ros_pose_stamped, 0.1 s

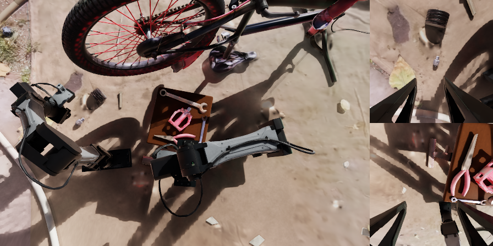R -48 -23 326, -4 5 -100, 98 -17 -4, 97. L 216 466 160, 12 0 -99, -62 -78 -8, 52. Camera -46 -21 1158, 16 -2 -99, -10 -100 0
right_pose: {position: {x: -0.0478, y: -0.0228, z: 0.3262}, orientation: {x: -0.766, y: -0.643, z: -0.003, w: 0.031}}
right_gripper: {position: 0.0973}
left_pose: {position: {x: 0.2163, y: 0.4664, z: 0.1603}, orientation: {x: -0.942, y: 0.330, z: -0.059, w: 0.019}}
left_gripper: {position: 0.0519}

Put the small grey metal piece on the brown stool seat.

right_pose: {position: {x: -0.0841, y: -0.0478, z: 0.3371}, orientation: {x: -0.784, y: -0.619, z: 0.005, w: 0.048}}
right_gripper: {position: 0.0982}
left_pose: {position: {x: 0.2004, y: 0.4624, z: 0.1146}, orientation: {x: -0.917, y: 0.399, z: -0.015, w: 0.004}}
left_gripper: {position: 0.0517}
